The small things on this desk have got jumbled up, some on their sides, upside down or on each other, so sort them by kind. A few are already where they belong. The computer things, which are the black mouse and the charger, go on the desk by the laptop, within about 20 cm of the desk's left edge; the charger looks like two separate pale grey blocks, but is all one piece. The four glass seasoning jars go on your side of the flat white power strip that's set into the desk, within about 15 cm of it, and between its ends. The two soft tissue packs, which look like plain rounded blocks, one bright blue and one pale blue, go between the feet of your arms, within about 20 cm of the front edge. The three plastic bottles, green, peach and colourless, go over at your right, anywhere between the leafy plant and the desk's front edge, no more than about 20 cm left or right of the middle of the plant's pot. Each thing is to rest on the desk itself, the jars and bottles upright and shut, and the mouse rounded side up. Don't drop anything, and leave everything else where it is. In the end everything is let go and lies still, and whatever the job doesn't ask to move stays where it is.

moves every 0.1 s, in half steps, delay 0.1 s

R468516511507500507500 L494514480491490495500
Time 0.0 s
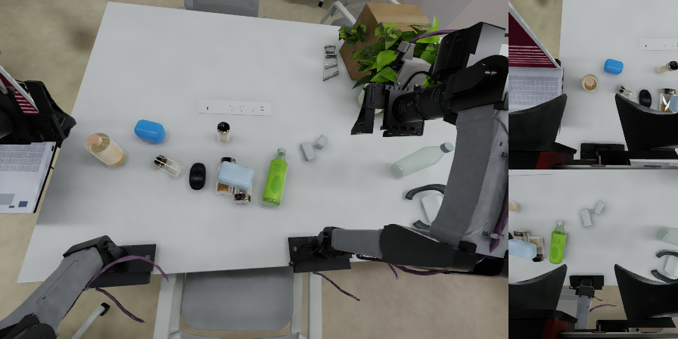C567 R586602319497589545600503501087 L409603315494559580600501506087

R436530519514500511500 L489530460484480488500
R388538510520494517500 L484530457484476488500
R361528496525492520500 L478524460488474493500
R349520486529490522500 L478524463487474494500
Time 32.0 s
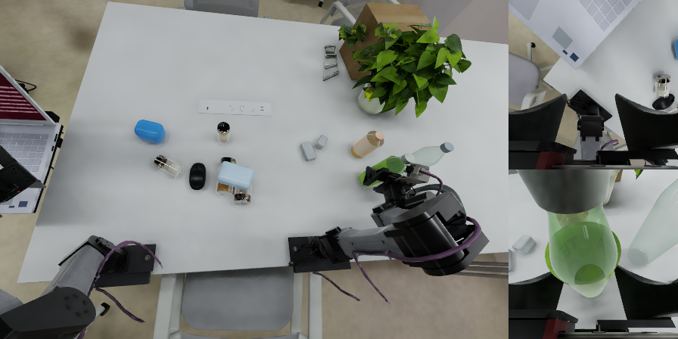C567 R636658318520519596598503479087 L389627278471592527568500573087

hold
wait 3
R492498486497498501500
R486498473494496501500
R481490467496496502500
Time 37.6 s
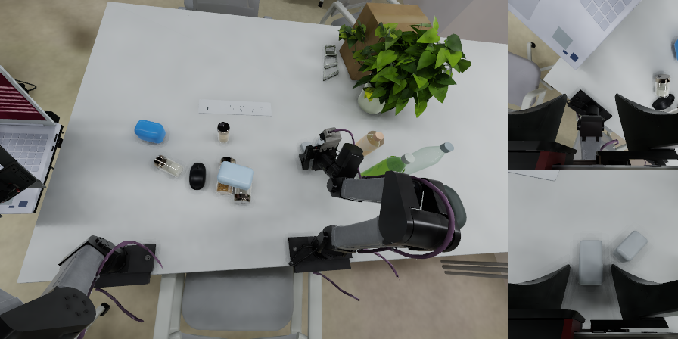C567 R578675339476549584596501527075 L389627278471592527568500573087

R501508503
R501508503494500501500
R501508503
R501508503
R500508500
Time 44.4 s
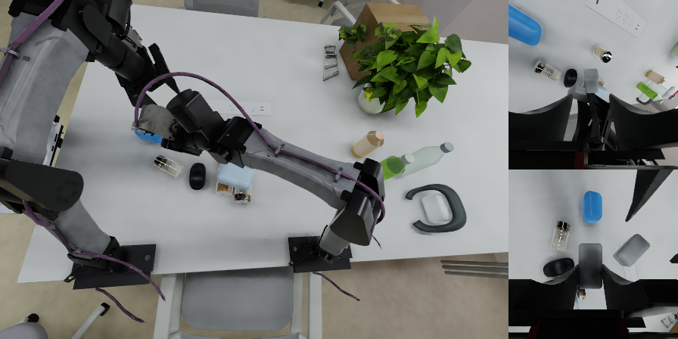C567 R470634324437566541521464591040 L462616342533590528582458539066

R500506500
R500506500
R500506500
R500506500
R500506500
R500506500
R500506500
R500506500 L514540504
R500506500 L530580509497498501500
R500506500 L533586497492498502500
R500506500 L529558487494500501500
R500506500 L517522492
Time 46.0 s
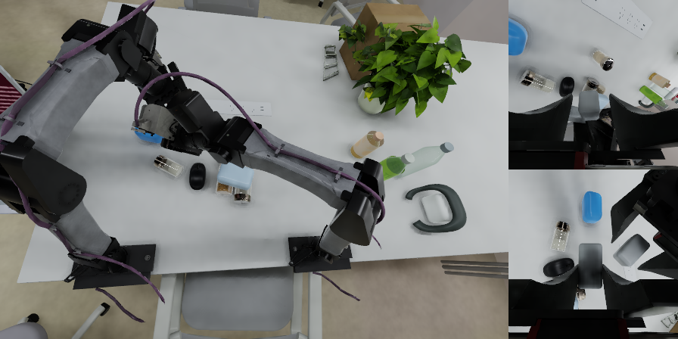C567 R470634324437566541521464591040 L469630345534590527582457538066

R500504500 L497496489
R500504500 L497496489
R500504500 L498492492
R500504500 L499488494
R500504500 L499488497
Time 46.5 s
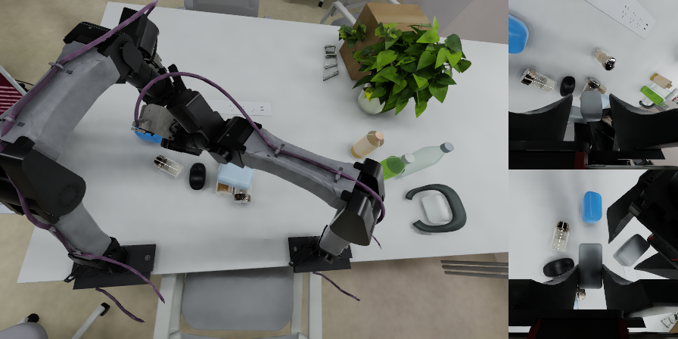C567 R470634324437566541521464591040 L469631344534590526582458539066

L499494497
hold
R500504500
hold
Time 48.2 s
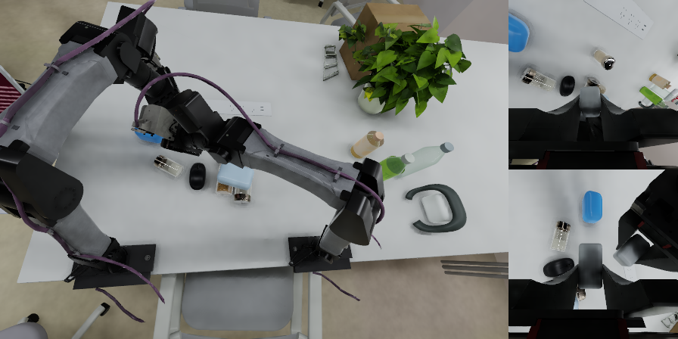C567 R470635324437566541521464591044 L468630343533590527582458540030

R502508497498498499526 L502500501
R503508495498498496500 L503502499
R517498484496500495500 L502502497500502500490
R532484475496502495500 L500504496499504502490
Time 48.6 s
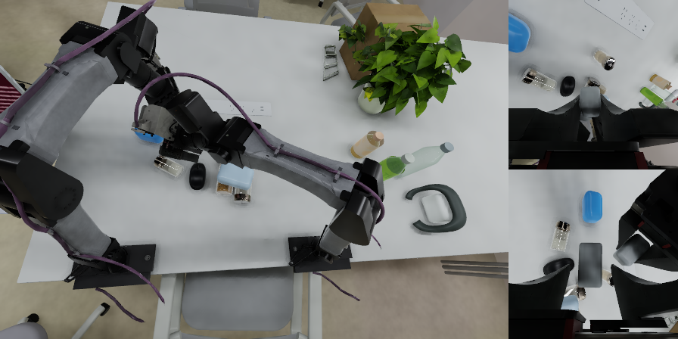C567 R470635324438567541521464591074 L468630343533590528582458539030

R541452464494506501500 L465528488490512508490
R551420456494510506500 L429554477483522516490
R592430458485526505500 L392568480483528520490
R626456463474542500500 L365578490482530522490
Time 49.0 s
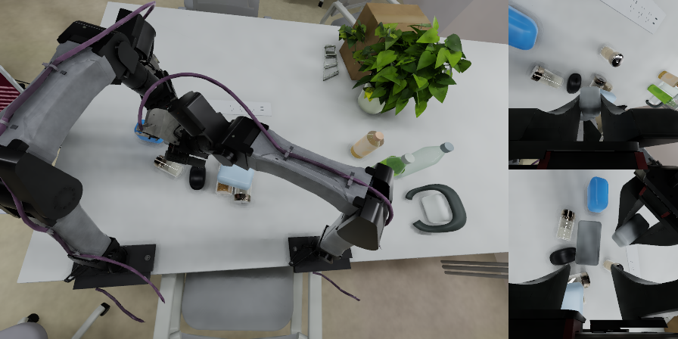C567 R477632318442572539521467592074 L463632340530593522586464536030

R650476482466560502500 L354562504485530524490
R659486502462572505500 L350544518491530525490
R660494512460578504500 L348548517490530524490
R658500506458576503500 L344554509487530525490
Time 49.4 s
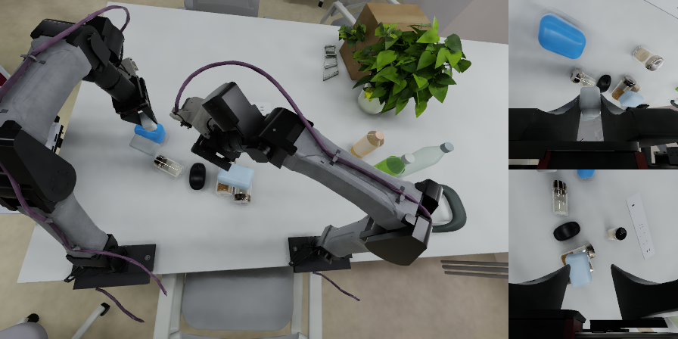C567 R499627315456580540546482587074 L441639340521597511593476529030

R654512506460572501500 L343564514489530526490
R651520507459568498500 L343568525493528526490
R622514512468554502500 L354596520491524525490
R591504516481542507500 L365624508488518523490
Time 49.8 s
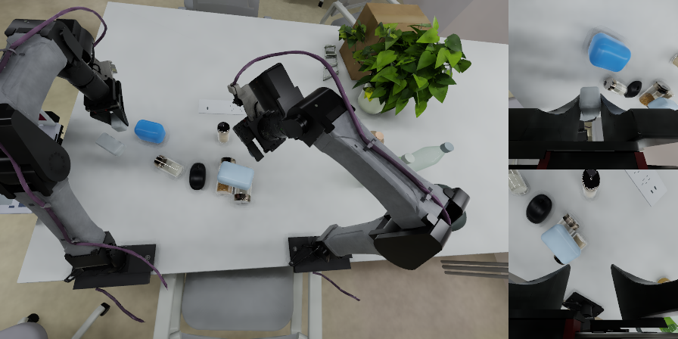C567 R525628318476590536576494565074 L417647341511599505597488520030

R548496506490524508500 L394626493484512518490
R523496493493512507500 L419622476477506514490
R508494486496504507500 L450590478481504507490
R506494490497502508500 L469564481486502503490
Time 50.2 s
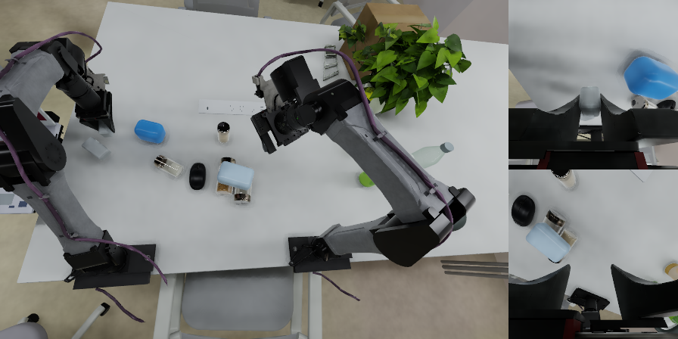C567 R532629321480592535584498555074 L402663343502600502599498516030

R508494491499504506500 L483544482490502501490
R509494489499504506500 L486536484490502501490
R506496490 L486530484490500501490
R505500491 L487528487490500501490
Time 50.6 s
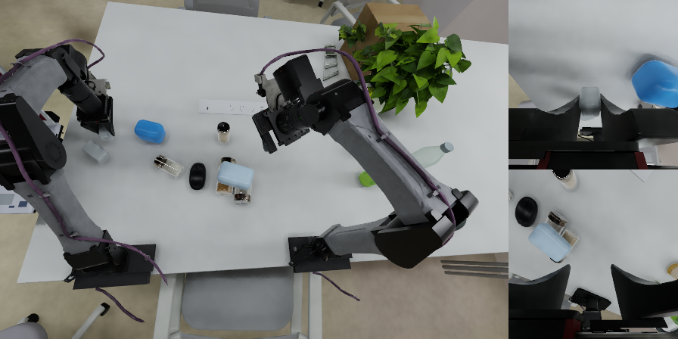C567 R533628321478591535584500554074 L401666342501600501599499515030

R503506495 L487528487491500499490
R502506497 L489528488491500499490
L490526489491500499490
L494518491493500500490
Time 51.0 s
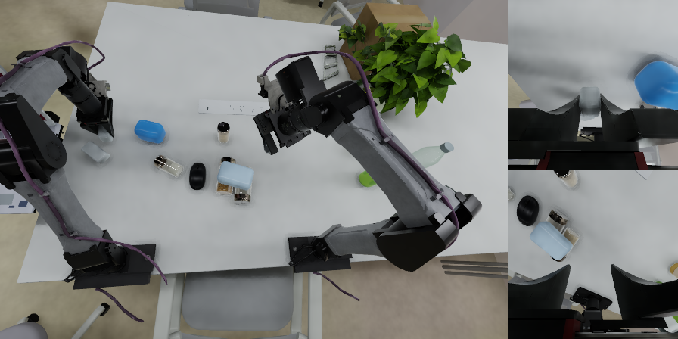C567 R533628320477591534585501553074 L400668342501600499599499515030

L497510493
hold
hold
hold
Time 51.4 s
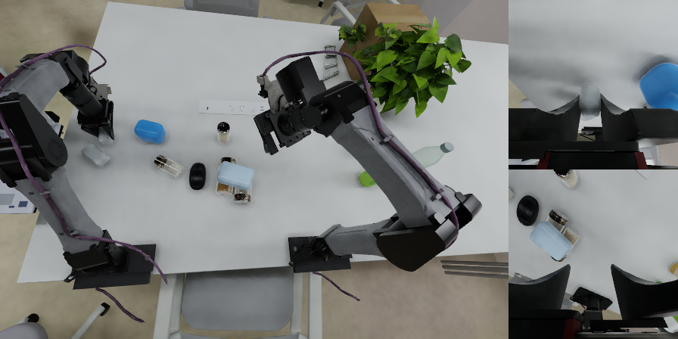C567 R533628320477591534585501553074 L399670341501600497599500514030

hold
L502506497489498498490
L503514492477498495490
L498526511483498497490
L493530534
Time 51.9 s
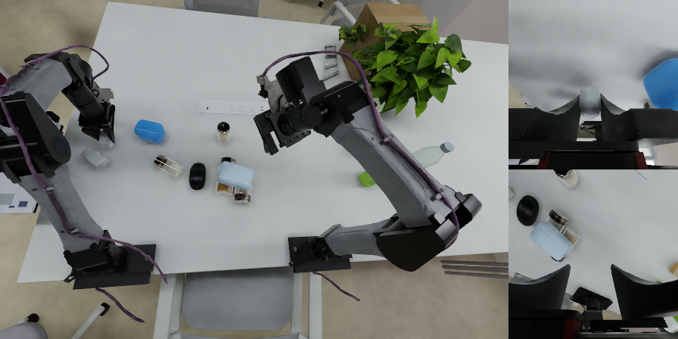C567 R533628320477591534585501553074 L400672338503599487599499514030

L493524534505498503490
L495522527508498503490
L496512521508498503490
L498506518506498501490
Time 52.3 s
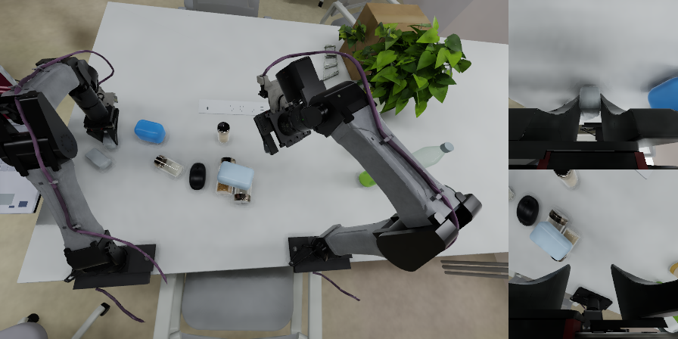C567 R533628320477591534585501553074 L399677340503599484599499514030

L500504514
L500504514
L500506514
L500504514
L500504514
L499504513
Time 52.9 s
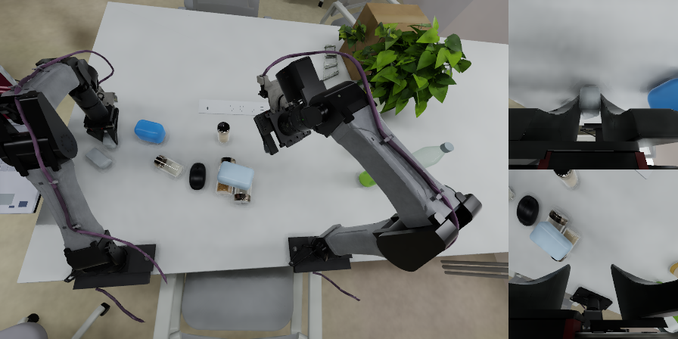C567 R533628320477591534585501553074 L399677340503599485599499515030

L501504510
L502504504
L502504504
L503504502
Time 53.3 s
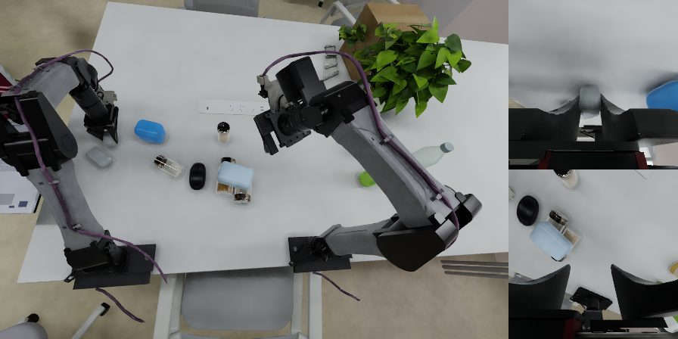C567 R533628320477591534585501553074 L399677341502599486599500515030

L502504501
L503504499
hold
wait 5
L499504497500500500536
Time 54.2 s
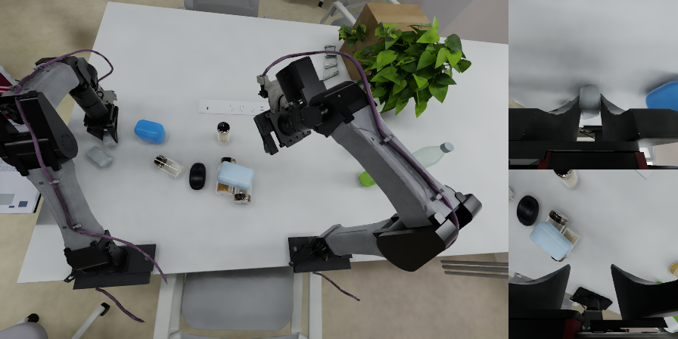C567 R533628320477591534585501553074 L399677342502599487599500515030

L499504497500500500536
L501502494498500499526
L503502488
L501502487
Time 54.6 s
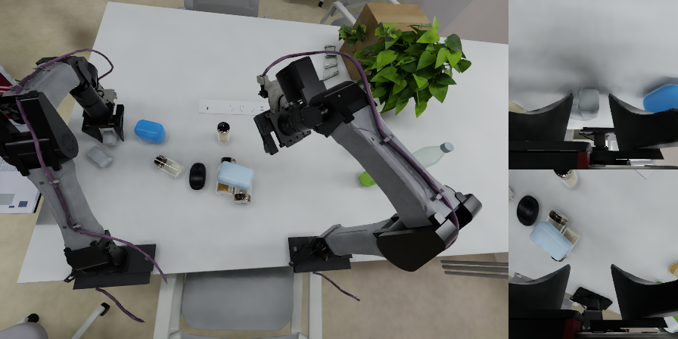C567 R533628320477591534585501553074 L399677343502599489599500516064

L500502488
L500502488
L500502488
L500502488
L500502488
L500502488
L500502488
L500502488
L500502488
L500502488
L500502488
L500502488
L500502488
L500502488
L500502488
L501466491
L500430493499502502500
L498404499503498502500
L496386518513496506500
L508388521516480508500
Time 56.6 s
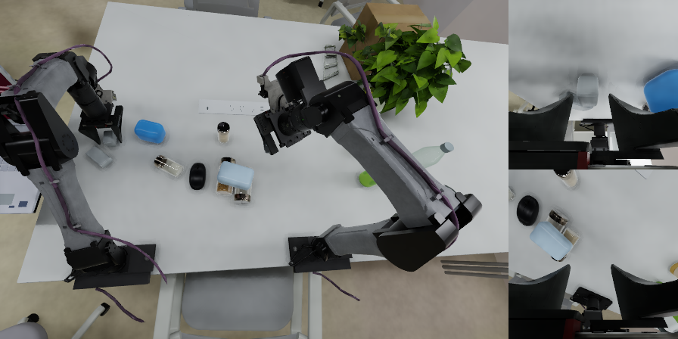C567 R533628320477591534585501553074 L400672339504598481599499516064

L521394523519466512500
L542374535527442517500
L554346550540424523500
L569356552544412527500
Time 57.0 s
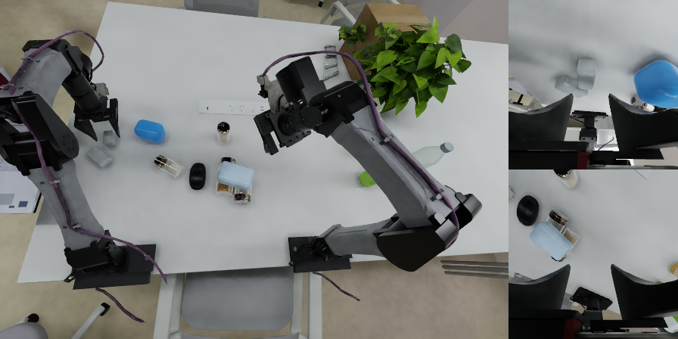C567 R533628320477591534585501553074 L403664340503598481595503532064

L579380540540406527500
L577406527535404524500
L575424520529404522500
L570436520529404522500
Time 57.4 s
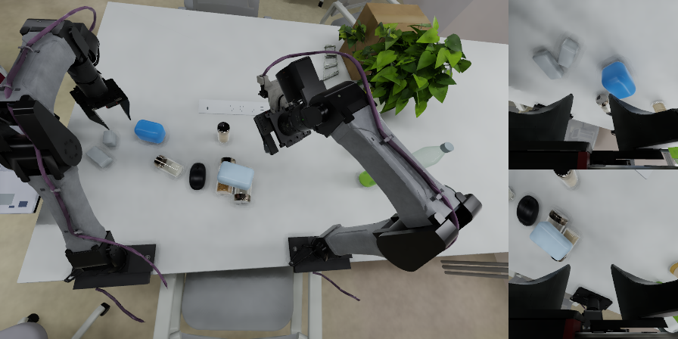C567 R533628320477591534585501553074 L415652346495600495573507568064

L568438523533404523500
L565460524535416524500
L562482525535426524500
L543500510524448517500
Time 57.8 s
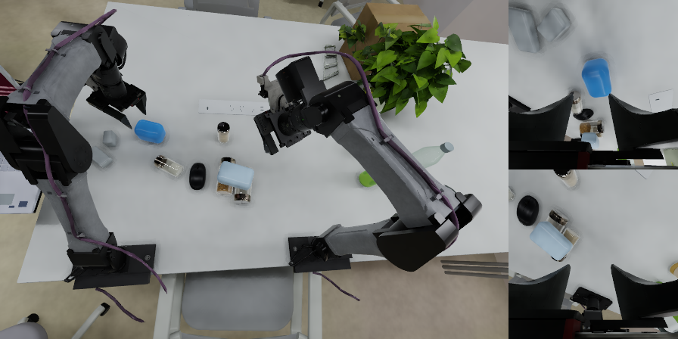C567 R533628320477591534585501553074 L427653349485599499540507591064

L520508498516466512500
L502486497514480508500
L496462502515488507500
L495448509517492506500
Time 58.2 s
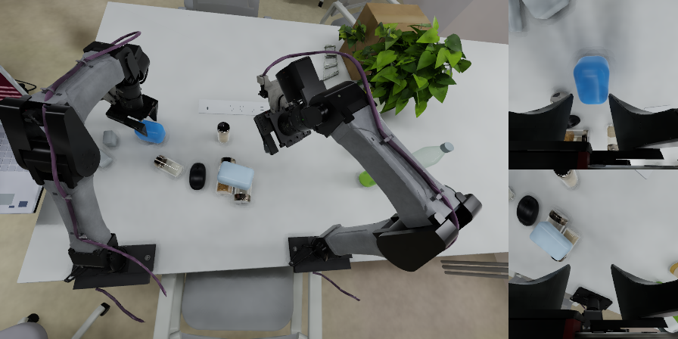C567 R533628320477591534585501553074 L432661349479598497526508596064

L495446509517494503500
L495446509517496503500
L497446508517496503500
L497452505514498504500
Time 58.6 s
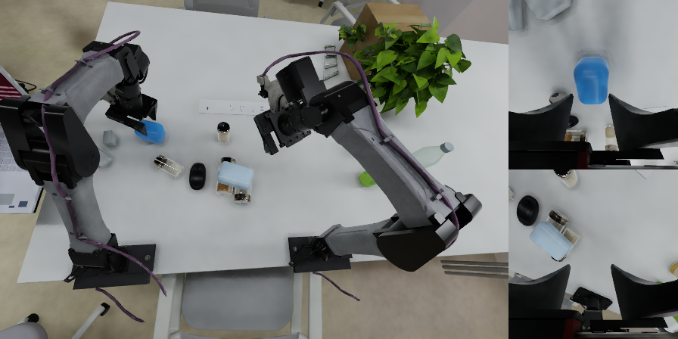C567 R533628320477591534585501553075 L432660349478598499523507597064

L498466503510498504500
L499484502
hold
L503500502
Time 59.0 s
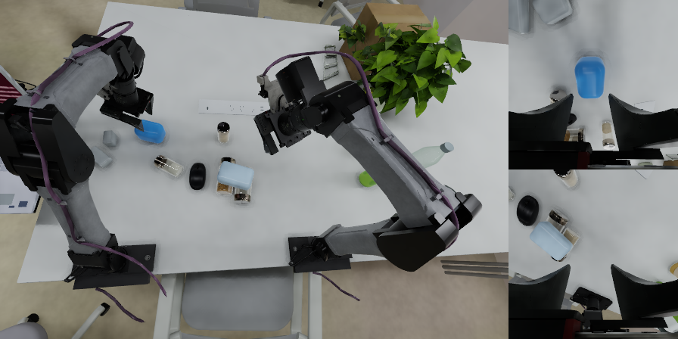C567 R533628320477591534585501553075 L431655350477597504522501598064

L503500502
L503500502
L503500502
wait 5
L501524503503498499523
L502550501506498499523
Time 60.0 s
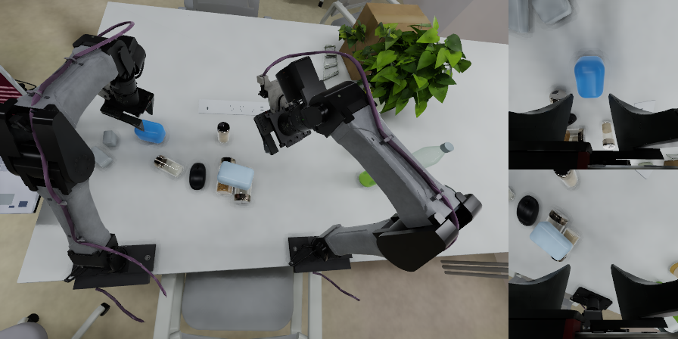C567 R533628320477591534585501553075 L431655350477597505522500598069

L500570488498498499513
L500570474491498499500
L499560478493498500500
L499558478493498500500
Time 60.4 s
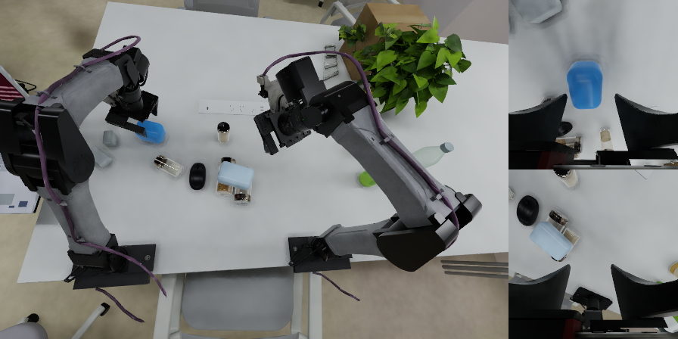C567 R533628320477591534585501553075 L431663352477597507521498598086

L499548478491498499500
L499538478491500499500
L500530481491500499500
L498530480491500499500
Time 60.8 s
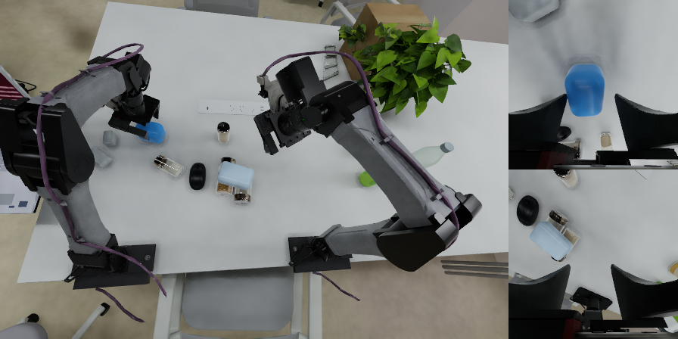C567 R533628320477591534585501553075 L432667351477597508521497598086

L500528481491500499500
L500528481491500499500
L500526481491500499500
L500526481491500499500
L500522486493500500500
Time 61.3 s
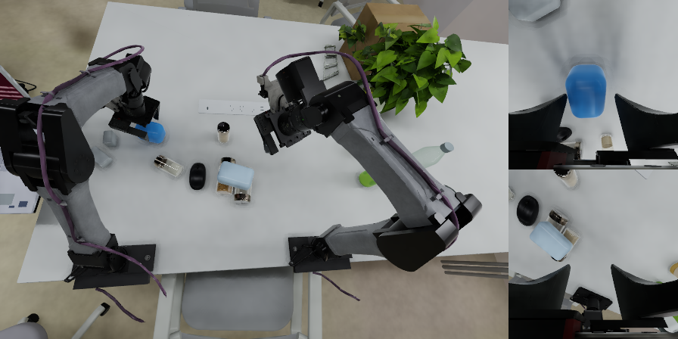C567 R533628320477591534585501553075 L431668350477597507521498598086

L501518491
L501512494
L500510496
L501508498
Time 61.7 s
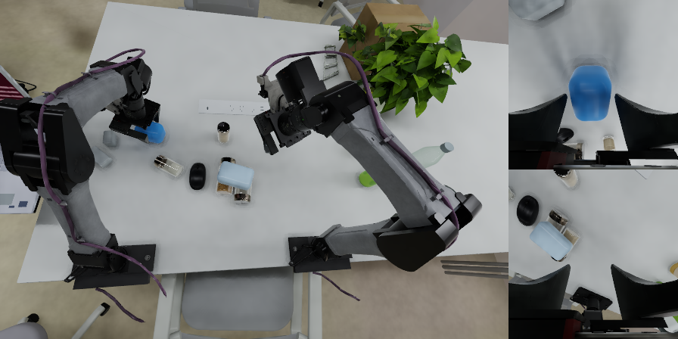C567 R533628320477591534585501553075 L431669349477597505521500598086

L501506498
hold
hold
L502498501500500500460
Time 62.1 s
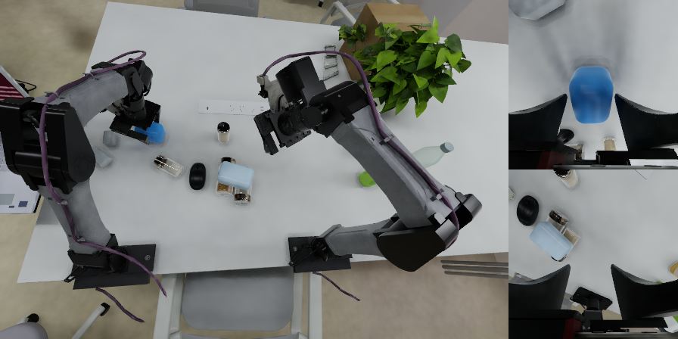C567 R533628320477591534585501553075 L431670349477597504521501598086

L502498501500500500460
L502498501500500500466
L500498500500500500480
L500498500500500500482
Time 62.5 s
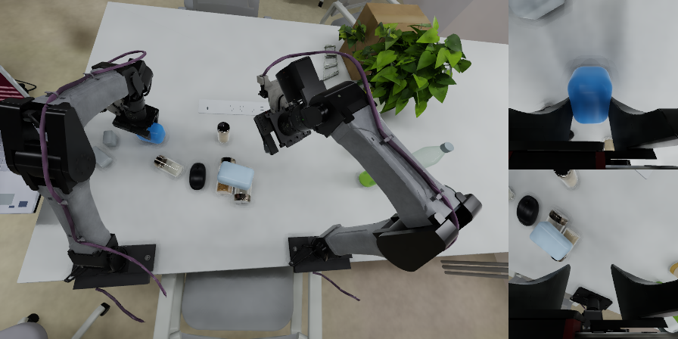C567 R533628320477591534585501553075 L431670349477597504521501598053

L500498500500500500482
L500498500500500500482
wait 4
L500474493498500499490
L501448484496500500490
L505414491500510500490
L513384513515522498490
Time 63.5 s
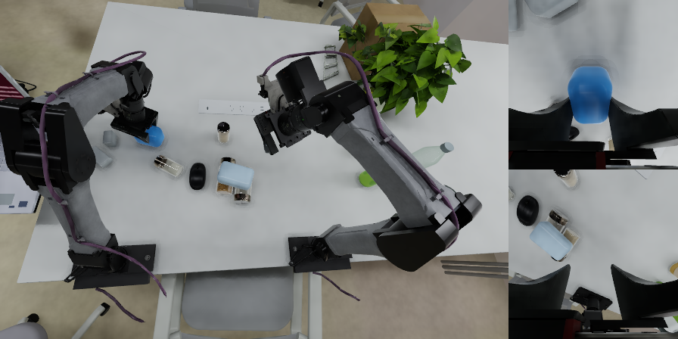C567 R533628320477591534585501553075 L431669344476597497521508597053

L529386480514542497490
L541394434507558497490
L556396398503572495490
L561406378498580496490
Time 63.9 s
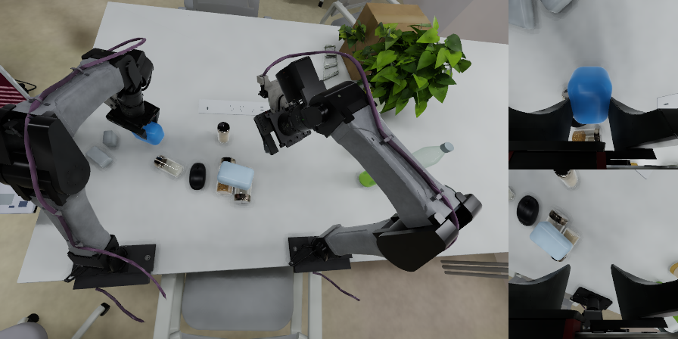C567 R533628320477591534585501553075 L436656339477597503539506592053

L569432385505586496490
L576456396513588494490
L576482392511588493490
L574496384508586495490
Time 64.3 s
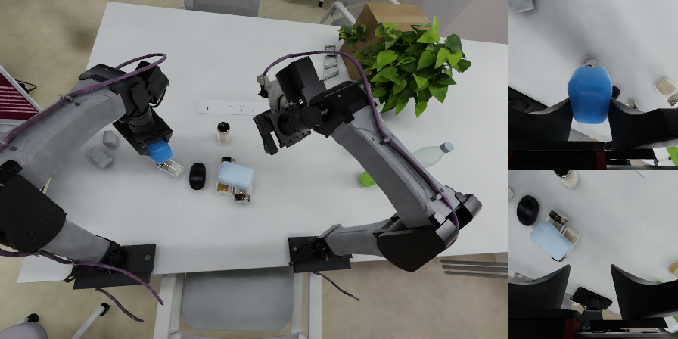C567 R533628320477591534585501553075 L449647320482597514575504566053

L573506378505584496490
L575510379505584496490
L574516381503584495490
L574524381502582497490
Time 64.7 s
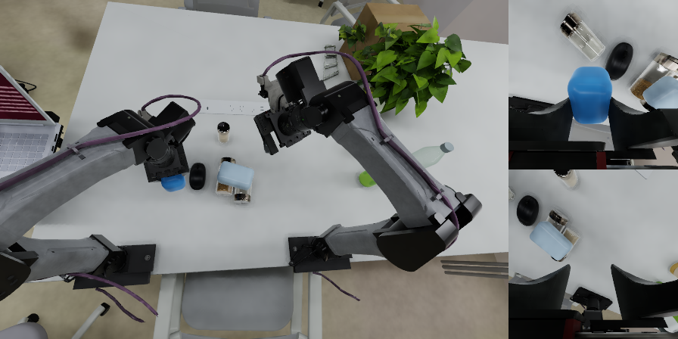C567 R533628320477591534585501553075 L463650300492597521597502526053

L573524385503578495490
L573522390505576491490
L564526401504566493490
L556534405502558497490
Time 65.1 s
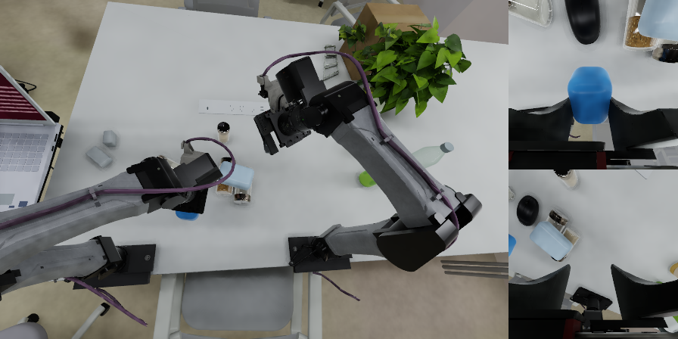C567 R533628320477591534585501553075 L477656280503597523598501482053

L544540421499546497490
L537544433499540497490
L515550460499524502490
L499554478498514503490
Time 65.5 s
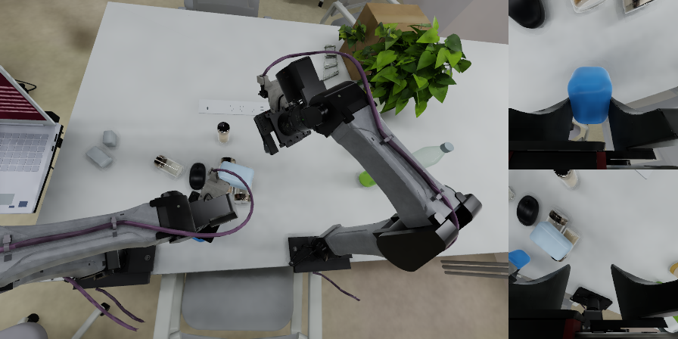C567 R533628320477591534585501553075 L485663267512597522590499457053

L490540494498506503490
L488526497
L494510499
L498504499
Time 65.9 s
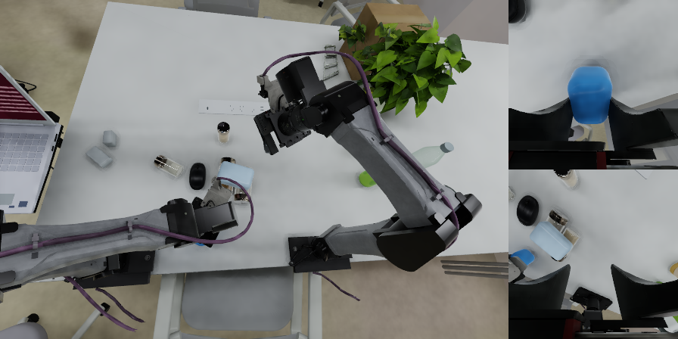C567 R533628320477591534585501553075 L485669265511597521589500454053

hold
hold
hold
L498502499500502500535
L497502501500502500535
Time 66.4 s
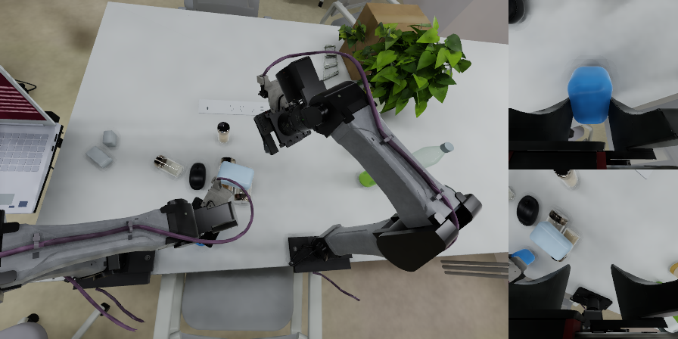C567 R533628320477591534585501553075 L485669265511597521589500454057

L497500501500502500525
hold
hold
hold
